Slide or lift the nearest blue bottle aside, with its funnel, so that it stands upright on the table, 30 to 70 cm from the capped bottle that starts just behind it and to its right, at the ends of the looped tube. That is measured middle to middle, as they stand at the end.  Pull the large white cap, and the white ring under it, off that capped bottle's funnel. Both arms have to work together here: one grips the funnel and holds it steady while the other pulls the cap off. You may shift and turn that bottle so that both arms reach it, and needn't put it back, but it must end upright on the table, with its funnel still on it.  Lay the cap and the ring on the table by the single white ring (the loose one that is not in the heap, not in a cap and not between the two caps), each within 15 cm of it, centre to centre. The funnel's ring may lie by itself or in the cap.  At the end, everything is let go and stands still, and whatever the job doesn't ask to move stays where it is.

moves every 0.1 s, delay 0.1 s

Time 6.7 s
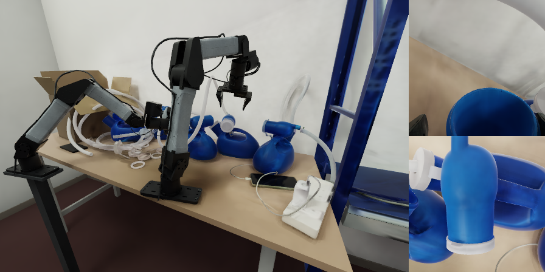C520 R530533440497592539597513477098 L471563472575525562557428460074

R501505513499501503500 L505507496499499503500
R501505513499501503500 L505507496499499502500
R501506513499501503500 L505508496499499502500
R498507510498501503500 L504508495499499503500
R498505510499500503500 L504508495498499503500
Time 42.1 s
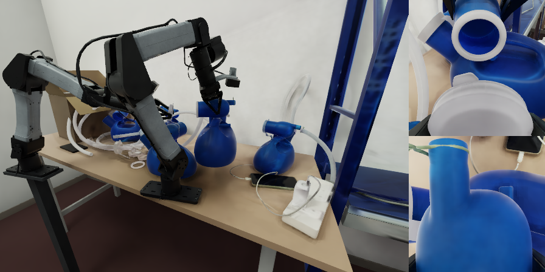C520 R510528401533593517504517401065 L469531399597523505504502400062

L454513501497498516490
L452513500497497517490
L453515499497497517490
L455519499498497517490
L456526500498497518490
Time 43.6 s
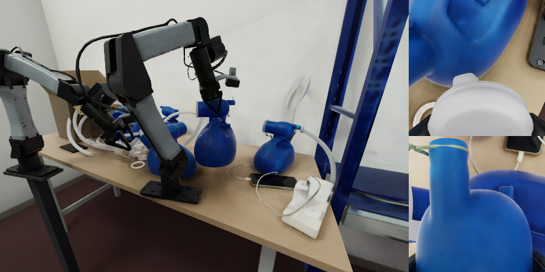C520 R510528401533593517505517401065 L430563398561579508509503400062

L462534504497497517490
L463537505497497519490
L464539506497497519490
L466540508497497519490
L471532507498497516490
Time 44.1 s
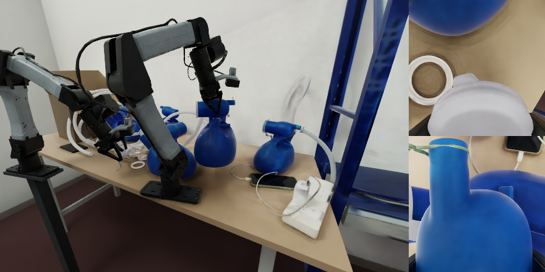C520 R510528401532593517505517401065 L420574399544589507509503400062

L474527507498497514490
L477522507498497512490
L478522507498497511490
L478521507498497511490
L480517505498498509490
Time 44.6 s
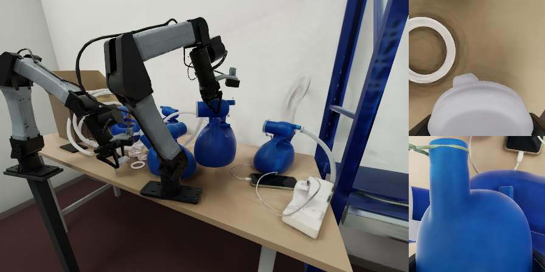C520 R510528401532593517505517401065 L414582401532594507510504401062

L482514505498498508490
L483513505499498508490
L483514506499498508490
L482515506499499509490
L483514506499499508490
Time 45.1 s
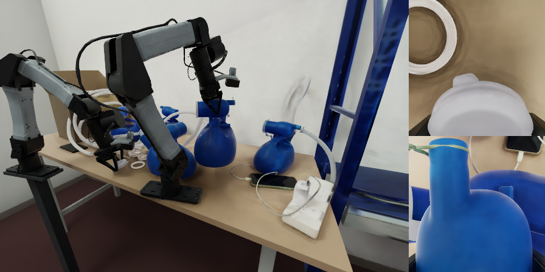C520 R510528401532593517505517401065 L412586402527596506511503401062

L483512505499499507490
L485509503499499506490
L486507503499499506490
L486507503499499505490
L487506503499499505490
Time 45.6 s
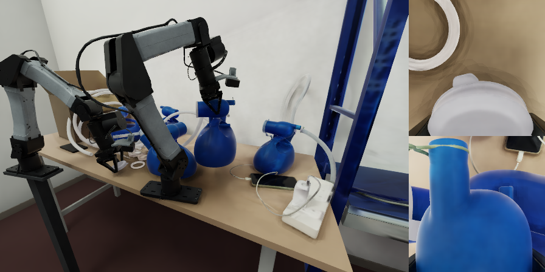C520 R510528401532593517505517401065 L411588403524597506512503401062

L487505503499499504490
L489504502500499504490
L492502501
L496499500
hold
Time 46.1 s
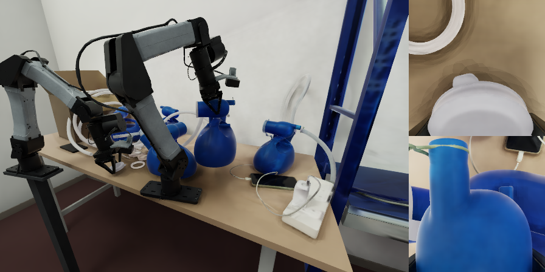C520 R510528401532593517505517401065 L408590403520598505512503401062

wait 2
L501498500
L501498500
L501498500
L501498500
L501498500
L501498500
L502498500
L502498500
hold
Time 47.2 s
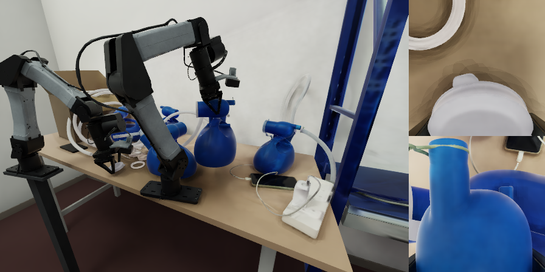C520 R510528401532593517505517401065 L408590403519598505512503401062

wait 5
L501499500500500499515
L501499500500500499515
L501499500500500500512
hold
hold
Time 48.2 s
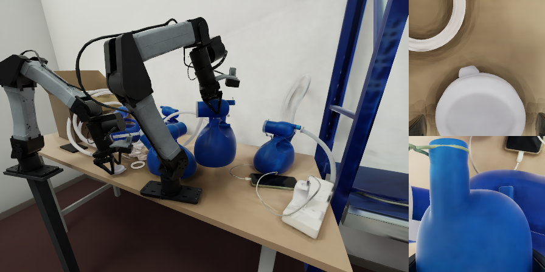C520 R510528401532593517505517401065 L408589403520598505512503401076

hold
L506493496500501496500
L511485493501501492500
L521473488502502485500
L528464485502502480500
L535459486503501477500
L538457488504500475500
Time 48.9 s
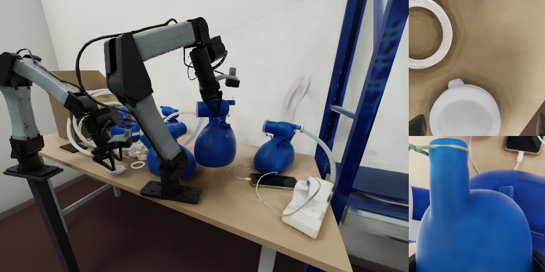C520 R510528401532593517505517401065 L413582400533594505510502401076

L542454491504499474500
L546450492503500473500
L549447494503500471500
L551446495503500471500
L551445496503500470500
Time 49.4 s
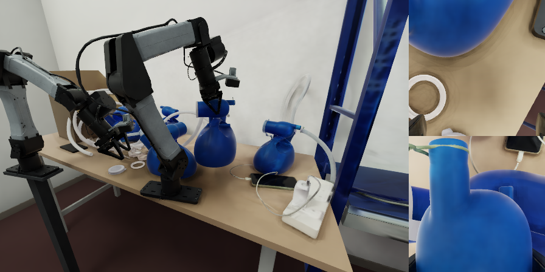C520 R510528401532593517505517401065 L426568396557582507510502400076

L552443497504501470500
L553443500504501470500
L555444502504502470500
L557448505504502470500
L559453507504501471500
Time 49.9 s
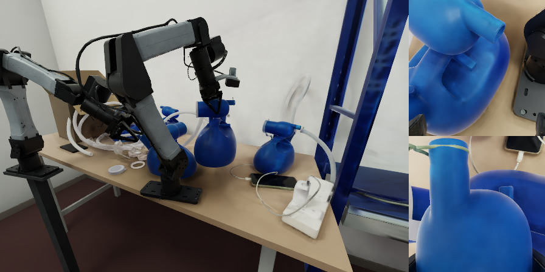C520 R510528401532593517505517401065 L443549395581558507508500400076

L560457510504501471500
L562456509503501471500
L559458507503502472500
L555460505503503473500
L547465503503503476500
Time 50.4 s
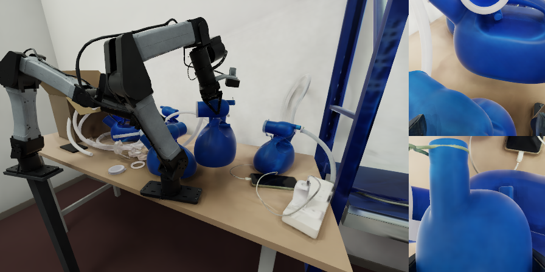C520 R510528401532593517505517401065 L463537399594532508509500400076

L546469502502503478500
L545473502502503480500
L544476502502503482500
L531484502502503486500
L526489502502502490500
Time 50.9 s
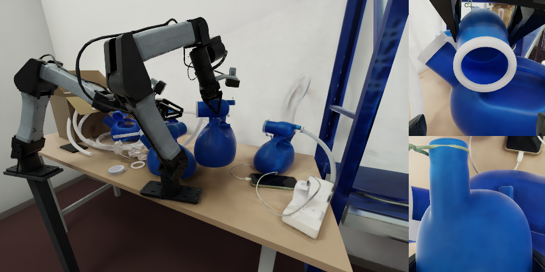C520 R510528401532593517505517401065 L480529400599512506506500400076

L523493501502502493500
L525495501502501494500
L521500501501501496500
L518505500501501498500
L516507500
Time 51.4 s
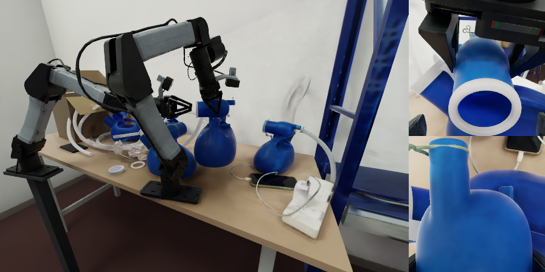C520 R510528401532593517505517401065 L488525400600504505506499400076

L515509499
L515510499
L515511499
L514512499
L511512499
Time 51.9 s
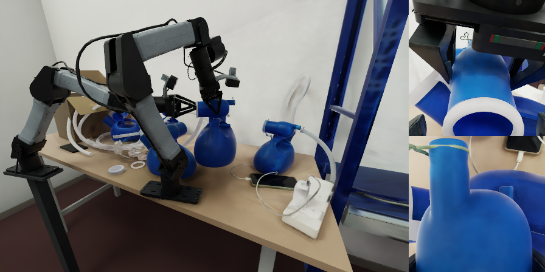C520 R510528401532593517505517401065 L492524400600503505505499400076

L508512499
L507512499
L506511499
L506511499
L506511499
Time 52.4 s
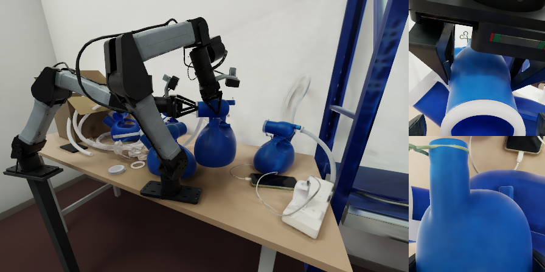C520 R510528401532593517505517401065 L493524399600504505505499400076

L505509499
L503504499
L501496500501501497500
L500491500501501497500
L500492501
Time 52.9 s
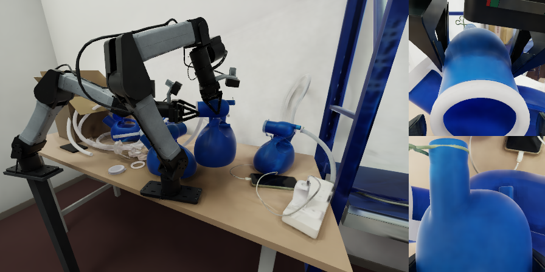C520 R510528401532593517505517401065 L494528399600505504504500400076

L500496501
L500498501
hold
hold
hold
L500500501500500500471
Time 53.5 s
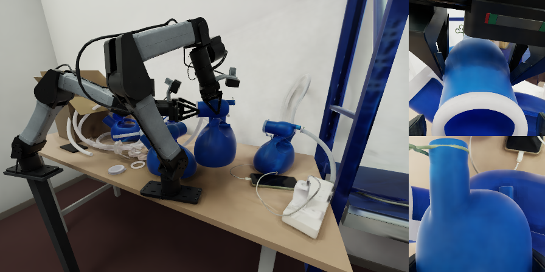C520 R510528401532593517505517401065 L494527399600504504504501400076

L500500501500500500471
L500500500500500500485
L500500500500500500492
L500500500500500500492
L500500500500500500492
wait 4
L494500500
L488500500
L481501499
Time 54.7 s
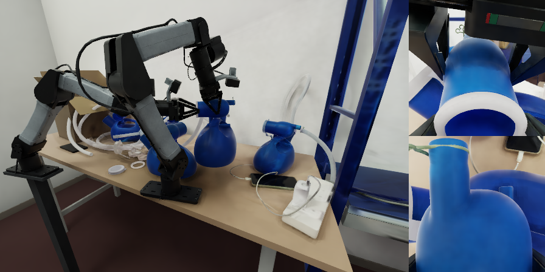C520 R510528401532593517505516401065 L494527399600503504504501400056

L475501499
R504499501 L468502501500499505490
R504499500 L464500501500499506490
R509498508500495499490 L457493502500499508490
R514498515500489499490 L452490503500499510490
